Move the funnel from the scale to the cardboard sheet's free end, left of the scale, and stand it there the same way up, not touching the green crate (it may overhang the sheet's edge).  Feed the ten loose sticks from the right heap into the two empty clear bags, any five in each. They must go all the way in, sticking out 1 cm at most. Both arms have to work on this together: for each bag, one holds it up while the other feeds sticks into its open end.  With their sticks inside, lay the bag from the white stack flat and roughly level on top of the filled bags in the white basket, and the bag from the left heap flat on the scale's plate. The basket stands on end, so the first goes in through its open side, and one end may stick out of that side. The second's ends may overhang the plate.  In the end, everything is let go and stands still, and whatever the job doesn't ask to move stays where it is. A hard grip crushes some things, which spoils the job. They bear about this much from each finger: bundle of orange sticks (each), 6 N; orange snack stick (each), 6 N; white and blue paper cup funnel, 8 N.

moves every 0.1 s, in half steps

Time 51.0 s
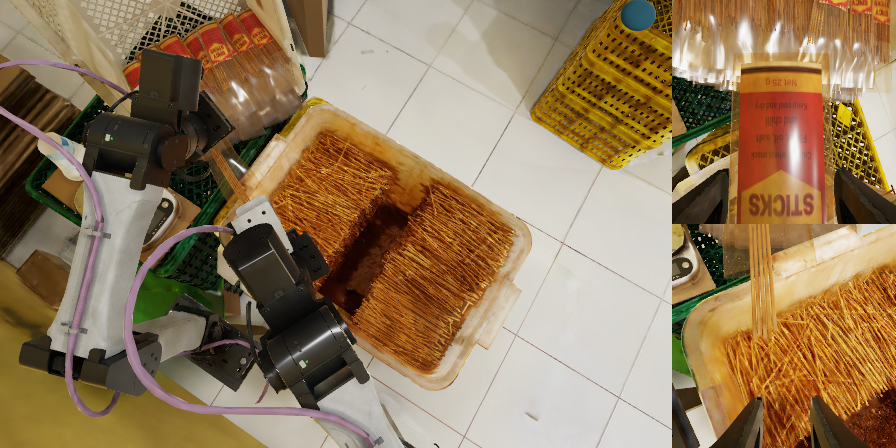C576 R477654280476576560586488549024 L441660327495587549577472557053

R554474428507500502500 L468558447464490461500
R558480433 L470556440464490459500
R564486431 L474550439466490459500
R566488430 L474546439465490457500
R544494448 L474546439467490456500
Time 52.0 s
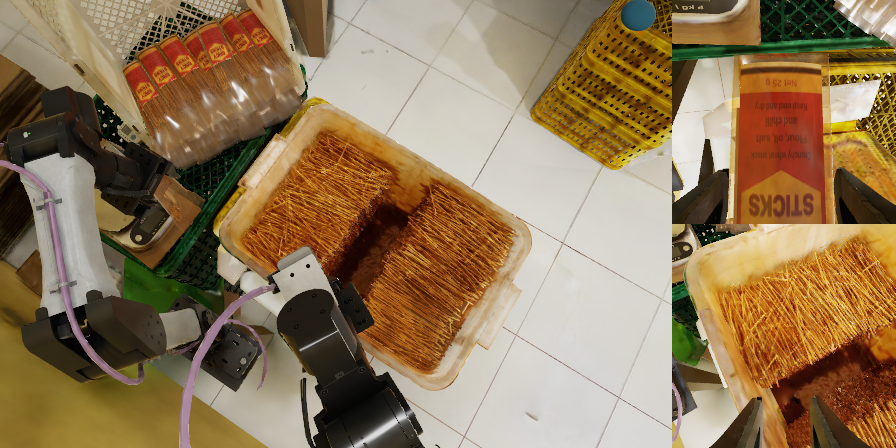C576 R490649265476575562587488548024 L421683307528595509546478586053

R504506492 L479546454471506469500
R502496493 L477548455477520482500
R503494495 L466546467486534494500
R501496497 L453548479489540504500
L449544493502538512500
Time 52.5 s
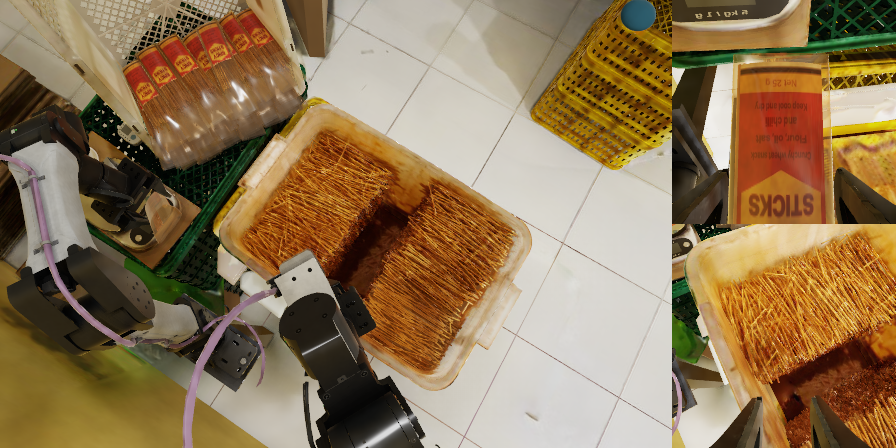C576 R490649264476574562587488549024 L413693303533594494556486582053

L447538505517536520500
L442530517527534525500
L438524529534532527500
L435520538539532529500
L431520541541532529500
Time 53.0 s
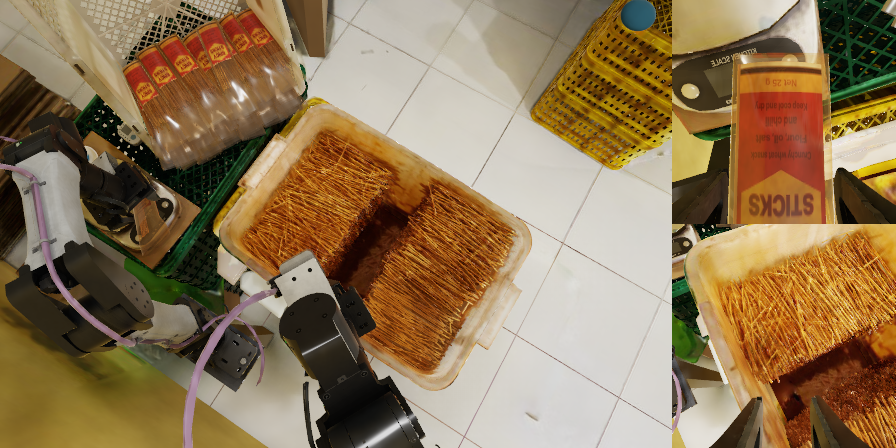C576 R490649264476575562587488549024 L403701306518598502573485567053

L430520544541532531500
L427518549541532531500
L428516551542532533500
L427514555545534534500
L427512555545534534500
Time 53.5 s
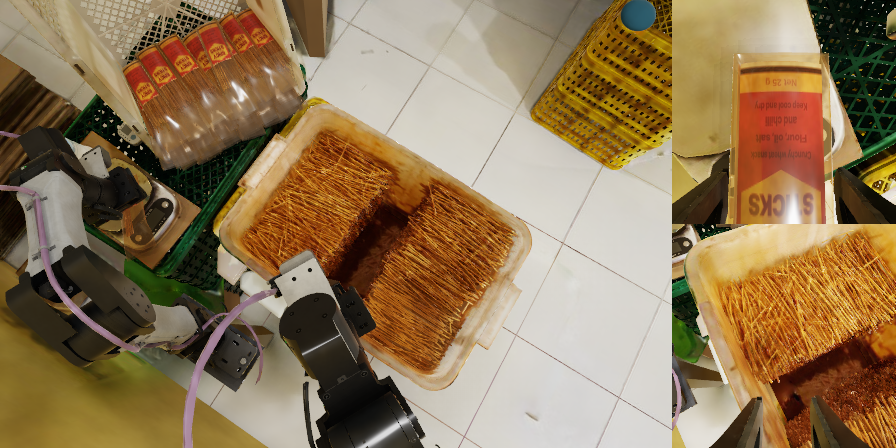C576 R490649264476575562587488549024 L392708311503598519586488549053

L424508558547534535500
L424506563549534535500
L426504564549536535500
L434504563545532529500
L441508559540530525500
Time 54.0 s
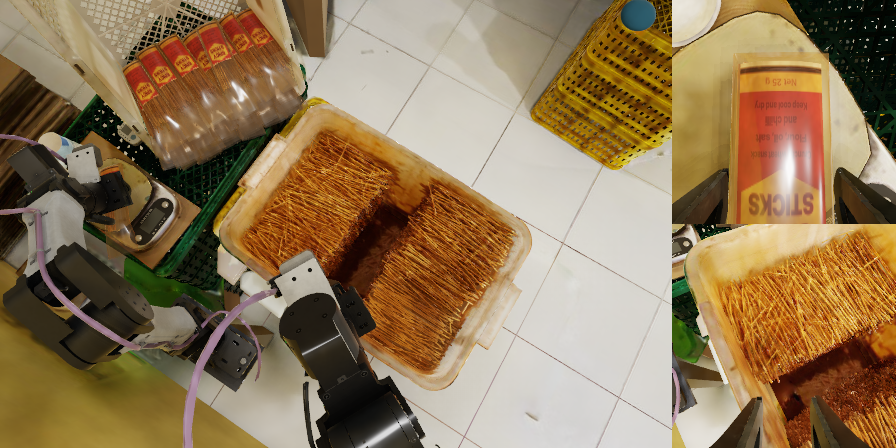C576 R490649264476575562587488549024 L380714318490591540595496532053

L455514550528522516500
L465518541520514510500
L473518534516510505500
L478518528513506502500
L485512519511506501500
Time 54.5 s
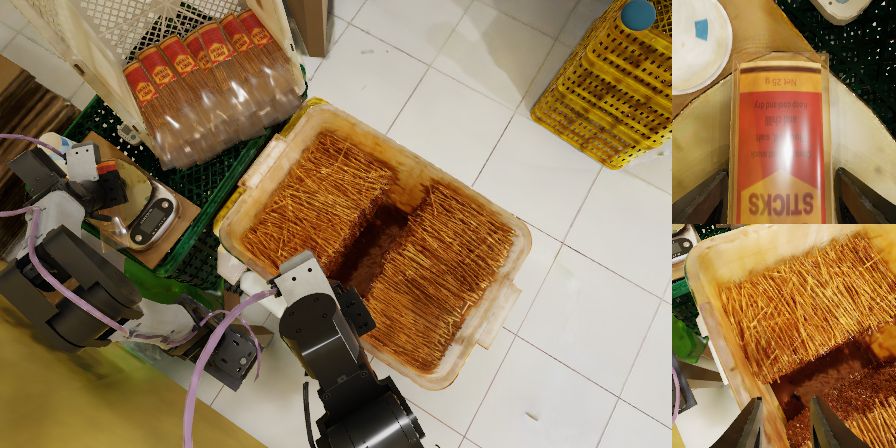C576 R490649264476574562587488549024 L375719323488588547597500525053

L490504514510504499500
L493502511508504499500
L496502508508502498500
L496502508508502498500
L496502508507502496500
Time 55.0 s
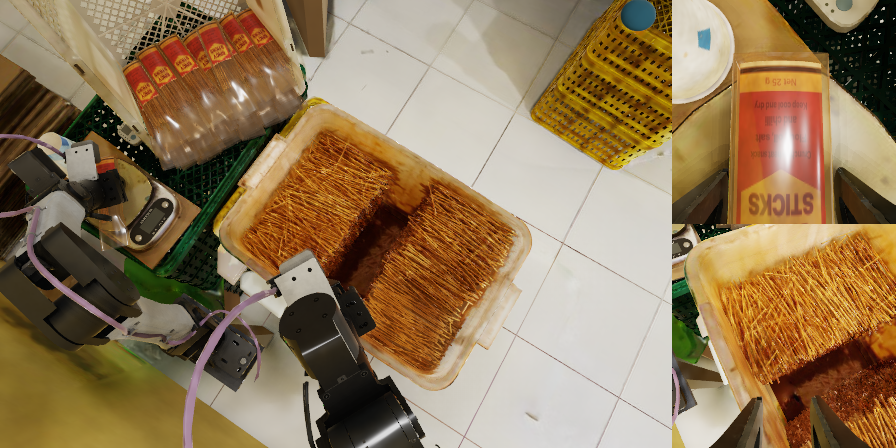C576 R490649264476574562587488549024 L374719324488587549597500525053

L497502505505502496500
L499502504
L501498502502502499520
L501494502500502500520
L500468500500500500512
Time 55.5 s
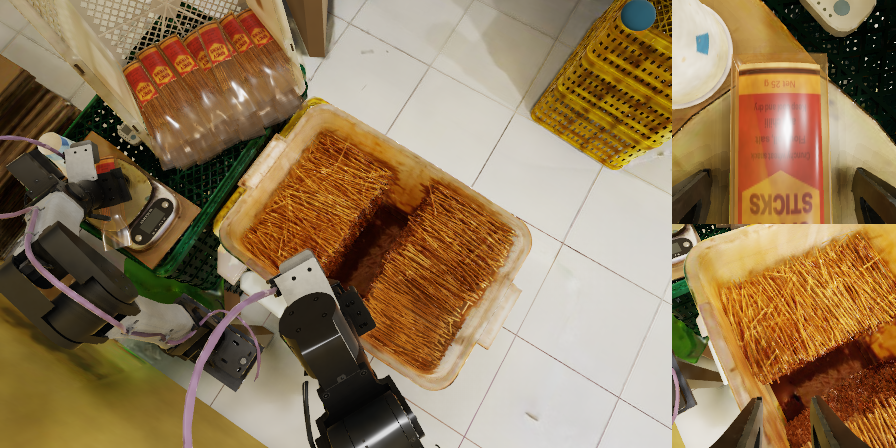C576 R490649264476574562587488549024 L374719324489586550597498524072

L500444500
L508428479
L516416459
L528418436
L536432423
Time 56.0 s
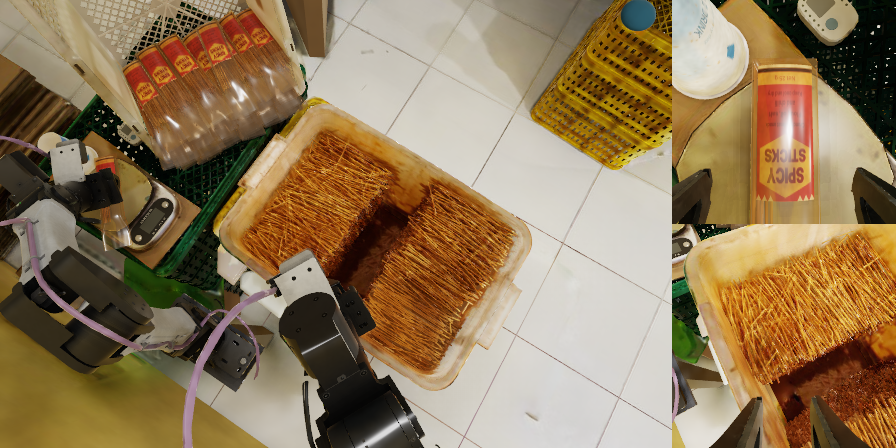C576 R490649264476574562587488549024 L374709321487585552597499525072

L544456421496502495500
L544468427494504494500
L540474441494504496500
L533482460496504495500
L529484465
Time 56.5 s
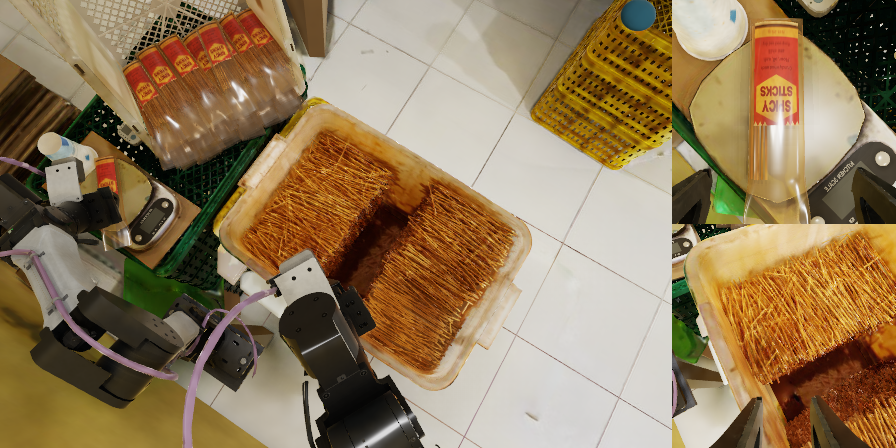C576 R490649264476574562587488549024 L379701308488585551597499525072

L526484469
L525484467
L522482472
L521484474
L522486476
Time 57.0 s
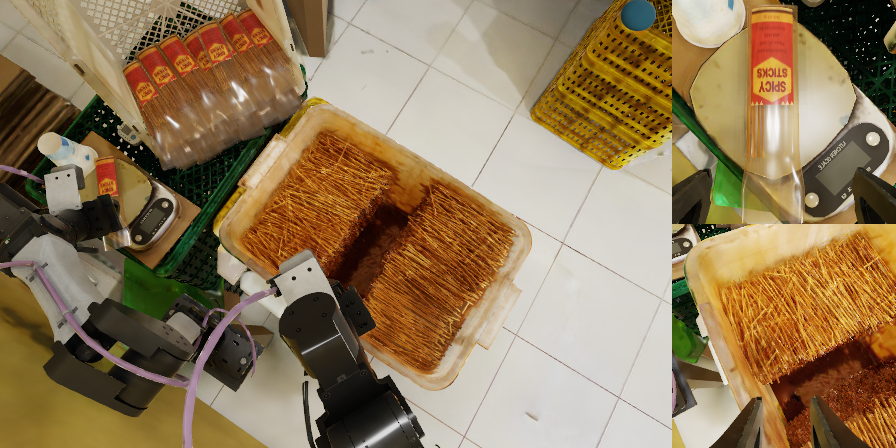C576 R490649264476574562587488549025 L381699305488585551597499524072

L520486477
L520486477
L517488482
L517490486
L515492489
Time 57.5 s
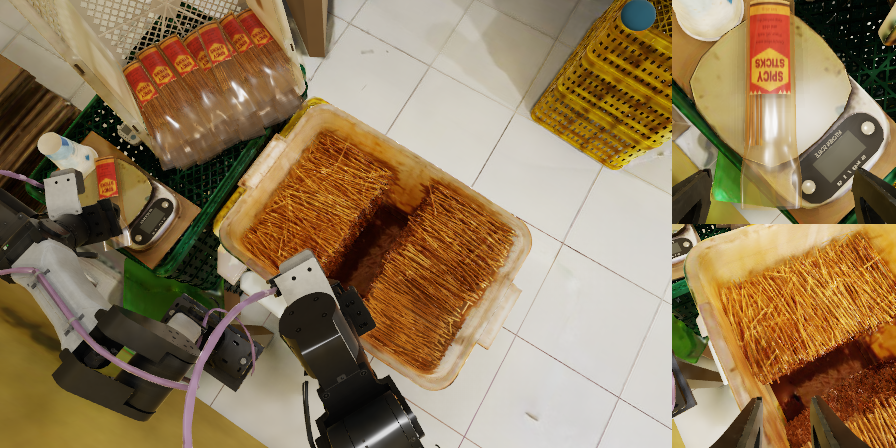C576 R490649264476574562587488549025 L382698302489586551597498524072

L514494491
L512492492
L512492492
L508492493
L507498496
